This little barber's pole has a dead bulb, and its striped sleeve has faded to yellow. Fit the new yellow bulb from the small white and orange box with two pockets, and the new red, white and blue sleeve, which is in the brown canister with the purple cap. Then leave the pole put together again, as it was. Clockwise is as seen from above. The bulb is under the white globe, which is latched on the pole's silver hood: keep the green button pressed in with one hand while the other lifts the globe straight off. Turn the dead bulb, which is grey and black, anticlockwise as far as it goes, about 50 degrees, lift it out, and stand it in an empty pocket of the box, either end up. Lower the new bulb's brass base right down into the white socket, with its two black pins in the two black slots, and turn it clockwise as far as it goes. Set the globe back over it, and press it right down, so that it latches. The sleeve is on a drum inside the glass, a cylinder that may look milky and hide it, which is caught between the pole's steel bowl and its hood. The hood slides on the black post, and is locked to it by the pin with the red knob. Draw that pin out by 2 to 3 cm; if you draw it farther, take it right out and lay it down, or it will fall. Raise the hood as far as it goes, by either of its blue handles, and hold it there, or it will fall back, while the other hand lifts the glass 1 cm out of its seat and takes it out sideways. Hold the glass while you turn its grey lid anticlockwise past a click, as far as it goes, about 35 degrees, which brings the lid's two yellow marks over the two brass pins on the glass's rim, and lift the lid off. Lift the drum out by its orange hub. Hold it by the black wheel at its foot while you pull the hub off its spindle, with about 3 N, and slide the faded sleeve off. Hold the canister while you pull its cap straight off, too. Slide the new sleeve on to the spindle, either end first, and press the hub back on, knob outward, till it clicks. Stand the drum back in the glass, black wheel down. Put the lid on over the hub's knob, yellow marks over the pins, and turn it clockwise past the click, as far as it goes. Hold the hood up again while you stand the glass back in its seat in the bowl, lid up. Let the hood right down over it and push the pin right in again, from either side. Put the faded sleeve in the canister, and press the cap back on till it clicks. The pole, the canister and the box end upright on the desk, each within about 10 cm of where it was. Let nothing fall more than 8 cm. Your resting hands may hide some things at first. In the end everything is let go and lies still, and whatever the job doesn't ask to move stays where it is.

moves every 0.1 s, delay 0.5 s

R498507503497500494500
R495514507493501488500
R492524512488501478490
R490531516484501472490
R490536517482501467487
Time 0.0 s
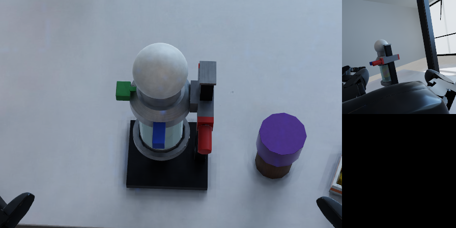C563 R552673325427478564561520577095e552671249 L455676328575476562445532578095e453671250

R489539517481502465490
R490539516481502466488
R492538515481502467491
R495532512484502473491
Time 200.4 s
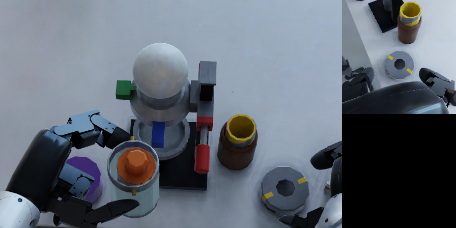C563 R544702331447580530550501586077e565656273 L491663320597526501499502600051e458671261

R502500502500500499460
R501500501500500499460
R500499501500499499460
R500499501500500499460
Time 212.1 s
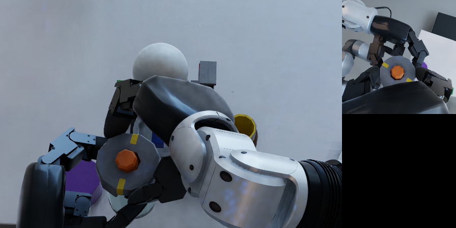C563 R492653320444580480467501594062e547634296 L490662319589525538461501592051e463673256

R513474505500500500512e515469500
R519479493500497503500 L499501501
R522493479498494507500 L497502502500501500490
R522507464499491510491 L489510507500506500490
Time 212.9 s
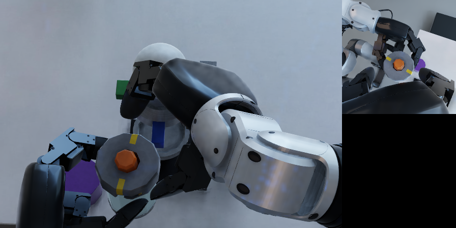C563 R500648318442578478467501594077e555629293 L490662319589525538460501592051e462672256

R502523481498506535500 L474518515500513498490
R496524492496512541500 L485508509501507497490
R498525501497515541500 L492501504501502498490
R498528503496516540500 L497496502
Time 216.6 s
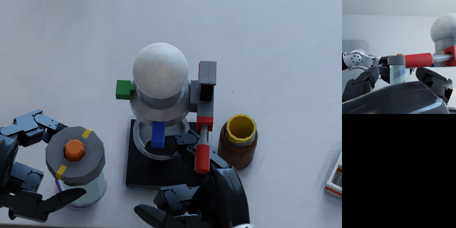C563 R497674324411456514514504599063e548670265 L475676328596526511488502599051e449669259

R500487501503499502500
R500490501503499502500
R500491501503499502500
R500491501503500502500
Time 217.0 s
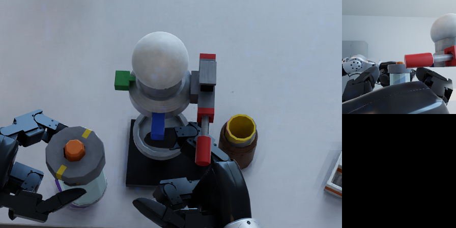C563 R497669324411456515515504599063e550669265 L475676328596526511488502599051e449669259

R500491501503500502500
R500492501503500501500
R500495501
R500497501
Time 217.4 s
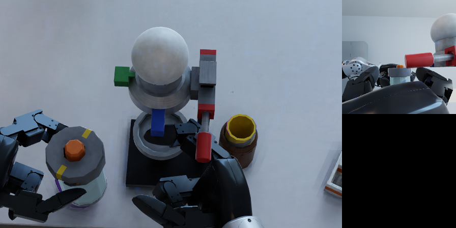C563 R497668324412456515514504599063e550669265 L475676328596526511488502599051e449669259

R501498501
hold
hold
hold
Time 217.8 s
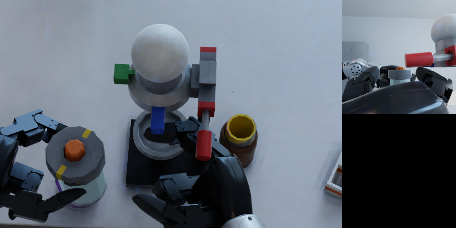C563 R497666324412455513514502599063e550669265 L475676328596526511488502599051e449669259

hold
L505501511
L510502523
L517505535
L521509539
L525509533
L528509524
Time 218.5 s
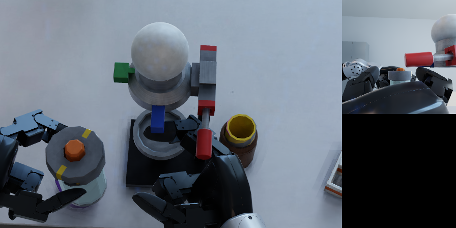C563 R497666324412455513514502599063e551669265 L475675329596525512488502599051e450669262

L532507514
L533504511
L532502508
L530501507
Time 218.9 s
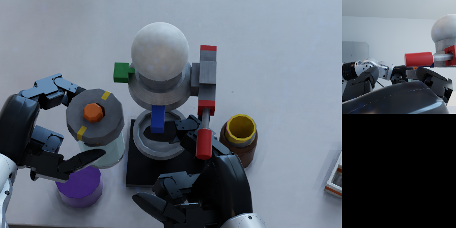C563 R497666324412455513514502599063e551669265 L482675342596524512487501599051e454667272

L520501504
L511501502
L506499500
L506498500
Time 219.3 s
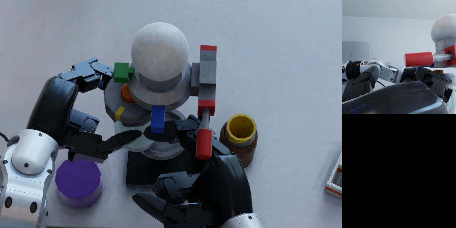C563 R497666324412455513514502599063e551669265 L492677347596524512487503599051e460665277

L506496500
L506496500
L505497500
L503498500
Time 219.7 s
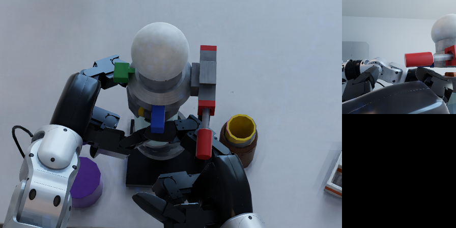C563 R497666324412455513514502599063e551669265 L496678347596525512486504599051e463665279

L502499500
hold
hold
hold
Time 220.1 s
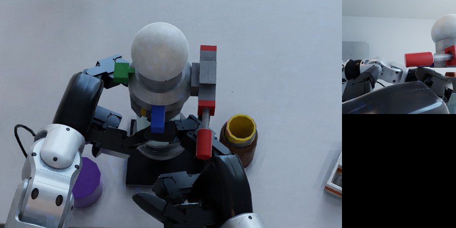C563 R497666324412455513514502599063e551669265 L497678347596526511487503599051e463665279

hold
L500501500
L500502499501500500490
L500505499
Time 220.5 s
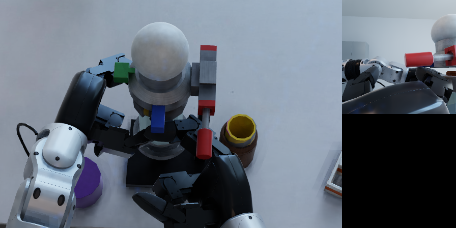C563 R497666324412455513514502599063e551669265 L498677348596526511488502599051e463664279

L500508499
L499511499
L499512499
L499509499
L499506499
L499503499
L499503499
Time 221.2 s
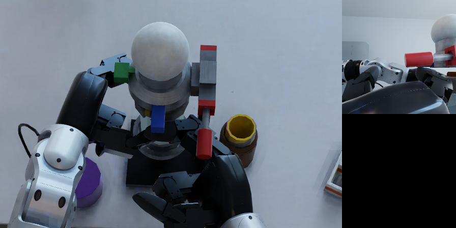C563 R497666324412455513514502599063e551669265 L498678348596525511488500599051e463664279

L499502499
hold
hold
hold
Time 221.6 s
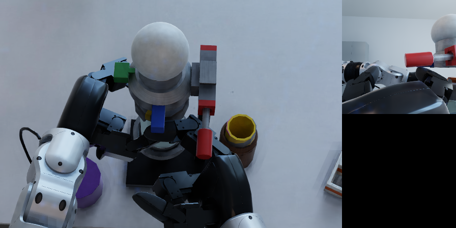C563 R497666324412455513514502599063e551669265 L498680348596526511488501599051e463665279

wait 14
L499501500500500500514
L499501500500500500512
L499501500500500500510
L499500500500500500507
L500499500501500500506
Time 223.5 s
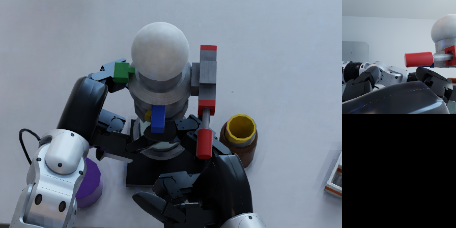C563 R497666324412455513514502599063e551669265 L498680347596526511488501599051e463665279

L500499501501500500505
L500498501501500500505
L500499501500500500522
L499498501500500500522
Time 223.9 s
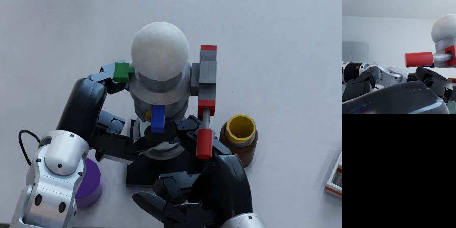C563 R497666324412455513514502599063e551669265 L498681347596526511488501599054e463665279

L488498499500500500518
L477498497501500500513
L462500493501501502510
L455502489500502504508
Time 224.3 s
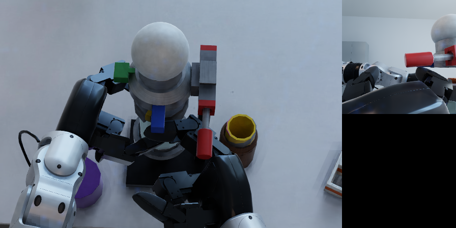C563 R497666324412455513514502599063e551669265 L497681347596526511488501599058e463665278

R500503500 L453514484499505515508
R500506500 L457524480498507524507
R500515501 L462530479497509529508
R500523501 L465531479496509530507
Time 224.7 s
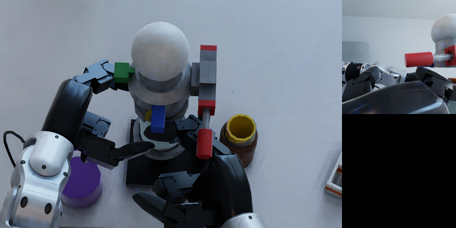C563 R497666324412455513514502599063e550669265 L490682346595528511488501599071e458665277

R500529501 L472525484497507524507
R499533498496498497500 L477522486497505519506
R498531498496498497500 L487513492498503510505
R498528497496498497500 L492507496499501505505
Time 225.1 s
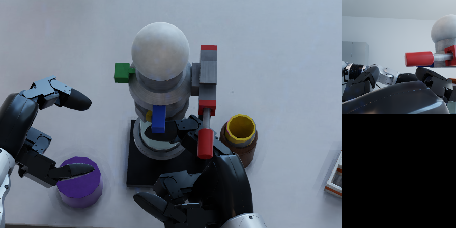C563 R498666324413453513514500599063e549669265 L472688341586550505494501600074e449664274

R503527490495503494491 L496504498
R508527481493507492491 L496502499
R517523464490515487478 L496502499
R521522452486519482482 L496502499
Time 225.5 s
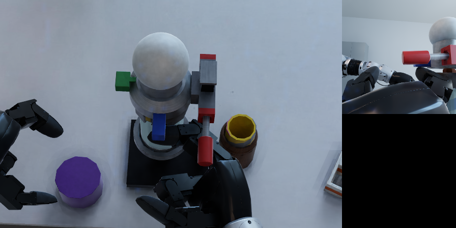C563 R498673325413452513515498599063e547670265 L464695336572569498502502600077e444663271

R517515457484525478471 L496502499
R508506469484528477478 L497501500
R498500494483530476474 L498500500
R494505499486518482483e487504496 Le501501499
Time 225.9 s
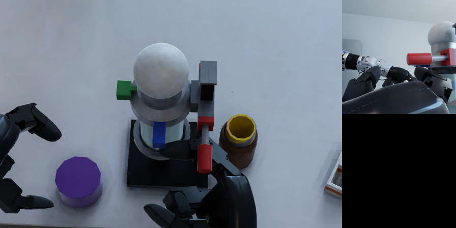C563 R503678321414457526528500596052e548670259 L464696336571570497502502600078e444663271

R493512497490505488490e494502501 Le501501499
R492512504487510485500
R491510503488509488500e487504511 L502500500e501501500
R489510505487509487500 L502500500
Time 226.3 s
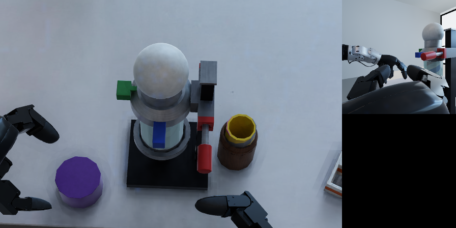C563 R510676312423481562562504578021e553670247 L464696336571570497502502600078e443663271

R494516498490504489500e492501505 Le501501500
R491513502489506489500
R493515499490504490500
R493516496491500492500
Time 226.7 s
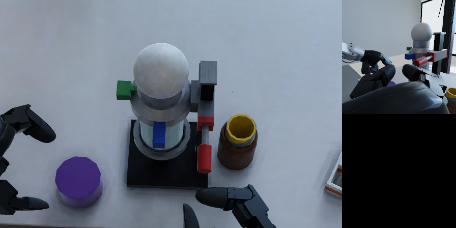C563 R507672317433491573574503568011e549672249 L463696336571571498501502600078e444663271

R496520493492498493500
R495519492493497494500
R495518492493497494500
R495518492493497494500
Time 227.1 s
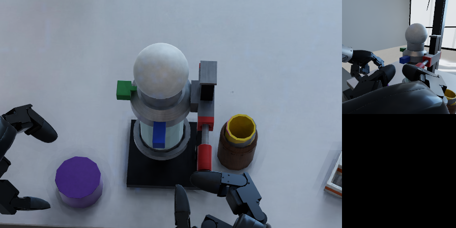C563 R506670320440498580580501560011e545672254 L463696336571570498501502600078e444663271

R496514494495497496500
R497508496497498498500
R499504498
R500502499
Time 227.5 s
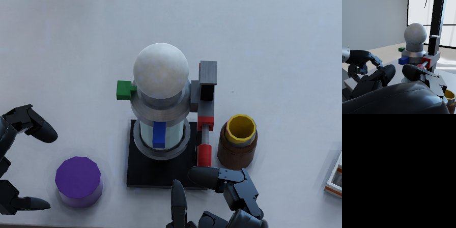C563 R507672320441502580580500559011e543673255 L463696336571570498501502600078e444663271

hold
hold
hold
hold
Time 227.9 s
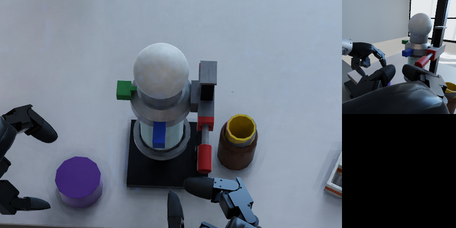C563 R506675318439507579579500561011e543673254 L463696336571570497501502600078e444663271

R500500503
R501500506
R501500506
R501499506e491501497
R501498506e491501498
R502497507
R502496507
R501497505
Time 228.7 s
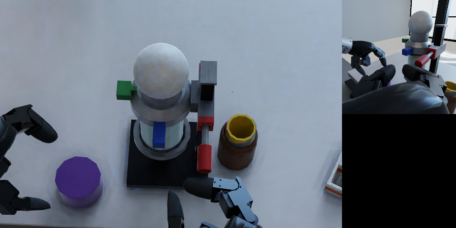C563 R506676319439508579579500561011e543673254 L463696336571570497501502600078e444663271

R500497503e494500499
R499498501e495501498
R500498501
R500498501
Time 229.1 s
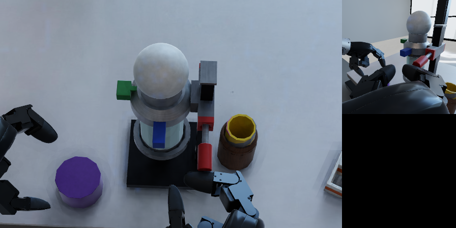C563 R506675321439508579579500561011e541673254 L463696336571570497501502600078e444663271

R500498501
R500498501
R500498501
hold
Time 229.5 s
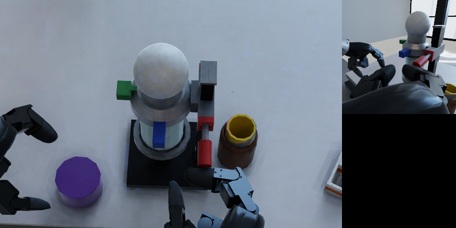C563 R506675322439508579579501561011e540673254 L463696336571570497501502600078e444663271

hold
R500499503
R500499506
R500500506
R500503506
R500503507e492500501
R500503507e491500500
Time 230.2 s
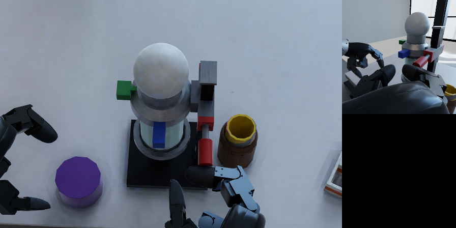C563 R506674322439507579579500561011e540673254 L463696336571570497501502600078e444663271

R501503507
R502504507
R500503506
R500500500
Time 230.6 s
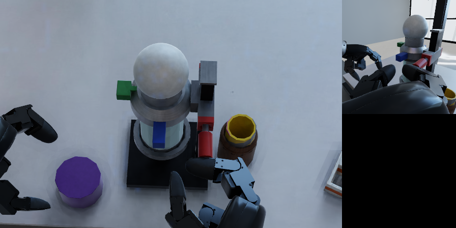C563 R506674324439506579579500562011e539673256 L463696336571570497501502600078e444663271

R500500500
hold
hold
hold
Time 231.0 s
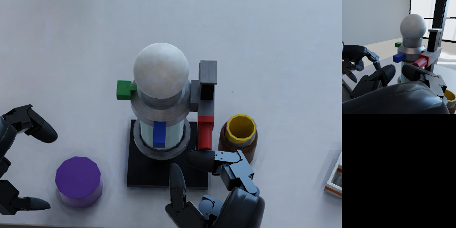C563 R507674327439507579579500561010e538673256 L463696336571570497501502600078e444663271

hold
R501502490
R502502490e506501494 Le500500500
R501500493e508500498 Le500500500
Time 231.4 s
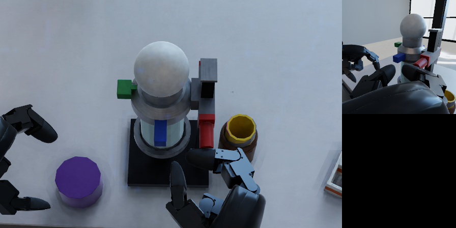C563 R507674327439507579579500561010e538673256 L463696336571570497501502600078e444663271

R500499489
R517509490495497495510
R534518494490495490510
R546526504486494486524
R548530508484494486523
R543532520483493485536
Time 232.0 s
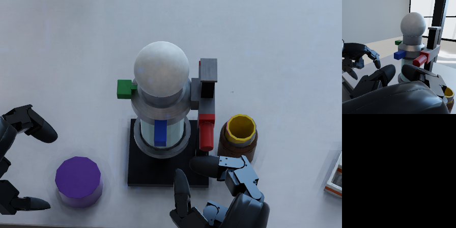C563 R508674324439508579579500561010e541673255 L463696336571570497501502600078e444663271

R537534530482493484531
R527534537483495485537
R521534539484496486529
R516529532486498488528
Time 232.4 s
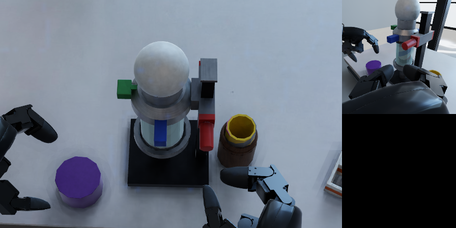C563 R520682323436527571574498567021e550671256 L463696336571570497501502600078e444663271

R514523525489499490521
R510515512494500494515
R508508506497501497511
R505501503500501499508
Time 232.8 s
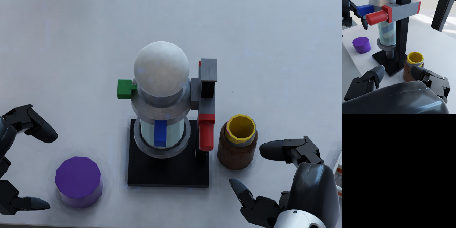C563 R529691336435550558566499575052e555666266 L463696336571570497501502600078e444663271

R505498503501501499507
R504497503501501499506
R504497503501501499505
R504497503501501500505
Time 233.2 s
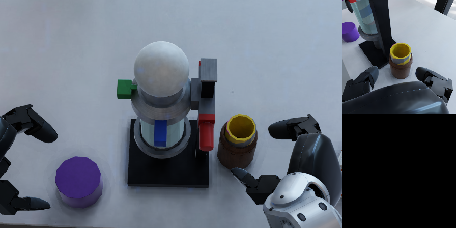C563 R532697341439561551565502576066e553663275 L463696336571570497501502600078e444663271

R504498502501501500505
R503499501501501500505
R501500501501500500505
R501500500500500500505
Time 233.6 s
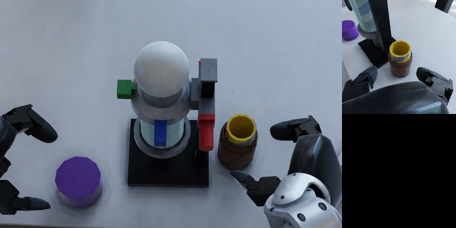C563 R532697341439561551565501576068e553663275 L463696336571570497501502600078e444663271

R501501500499500500505
R500501499499500500505
R500501500500500500505
R499500500
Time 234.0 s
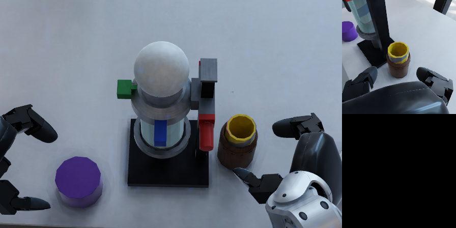C563 R532696342439560552565501576068e553663275 L463696336571570497501502600078e444663271

R494505504 L506506500
R489509507 L512512500
R487513510 L517516500
R486514510 L518518499
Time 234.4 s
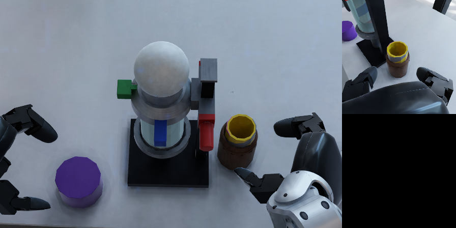C563 R533697342440561552565501576068e553663275 L463696336571570497501502600078e444663271

R487514510 L517518499
R488513508 L515517499
R493509505 L510511499
R497505501 L505506499
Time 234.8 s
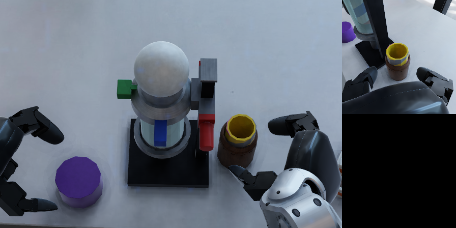C563 R530699344439560552566501575068e550662277 L467699336572570498501502600078e446664271

R498502500500499499460 L502503499500500501460
R496500500500499499460 L502502499500500500460
R497500500500499499460 L502501499500501500460
R496499500500499499460 L501501499500501500460
